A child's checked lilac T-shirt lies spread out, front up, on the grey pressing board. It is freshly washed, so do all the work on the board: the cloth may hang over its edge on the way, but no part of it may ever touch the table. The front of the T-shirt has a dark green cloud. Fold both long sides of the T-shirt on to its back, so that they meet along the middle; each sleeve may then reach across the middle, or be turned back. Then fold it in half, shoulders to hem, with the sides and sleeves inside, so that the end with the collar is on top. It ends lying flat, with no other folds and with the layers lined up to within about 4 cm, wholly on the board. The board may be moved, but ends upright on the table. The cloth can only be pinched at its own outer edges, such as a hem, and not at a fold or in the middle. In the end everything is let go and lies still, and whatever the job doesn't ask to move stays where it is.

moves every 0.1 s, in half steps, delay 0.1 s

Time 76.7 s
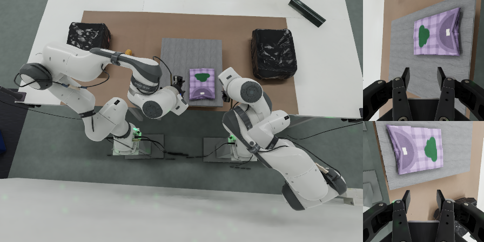C575 R556706352498587550512451586050e628682230 L502706352531573561503564423051e367653348

R508498494
R502502498
R500506500
R498508502
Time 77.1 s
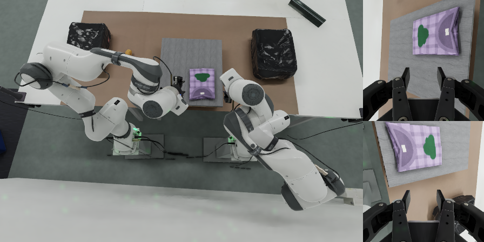C575 R557704351499586551512449585050e629684229 L502706352531573561503563423051e367653349

R498508502
R498506502 L504500500
R496504502 L504500500
R496500502 L504500502
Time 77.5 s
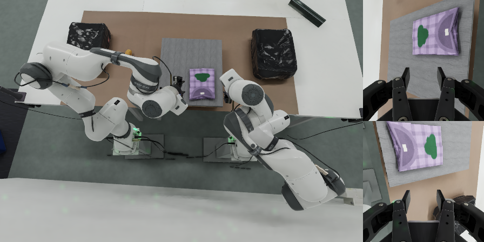C575 R557705351499586551512450586050e629684229 L502706352531573561503563422051e367654349

R496500504 L504498502
R496498504
R496498504
R496500502
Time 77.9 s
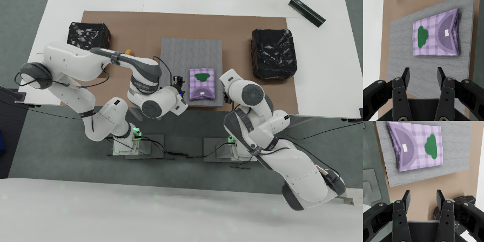C575 R557705351499586551512450586050e630684229 L502706352532573561503563423051e367654349

R498500502
hold
hold
hold
